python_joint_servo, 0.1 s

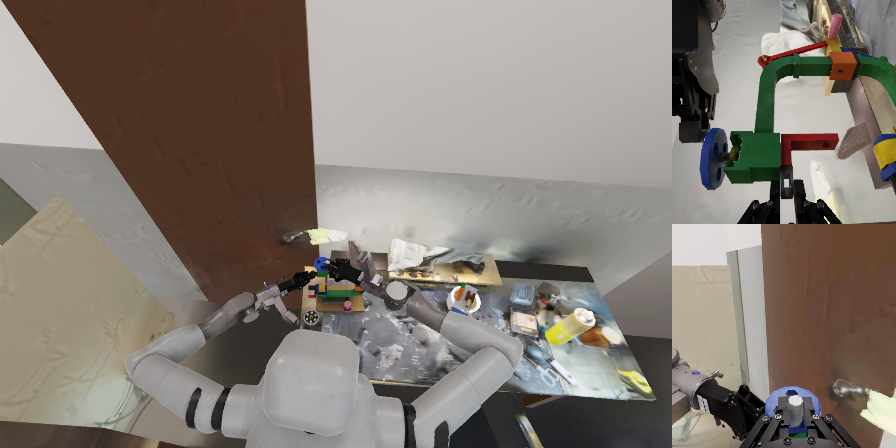R joints 87 54 -107 -107 80 -15 9, 479 15 301, 43 90 -6, 90 -43 -1, 13. L joints -40 60 68 -101 33 -14 17, 482 76 211, 57 -82 -2, -1 2 -100, 12. Camera -102 -39 1193, 65 4 -76, 8 -100 2
right.servo_j([1.526, 0.944, -1.868, -1.859, 1.388, -0.259, 0.149])
right.gripper.move(0.013)
left.servo_j([-0.701, 1.053, 1.190, -1.765, 0.581, -0.236, 0.305])
left.gripper.move(0.012)

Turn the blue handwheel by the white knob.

right.servo_j([1.527, 0.944, -1.870, -1.875, 1.382, -0.256, 0.133])
right.gripper.move(0.010)
left.gripper.move(0.000)
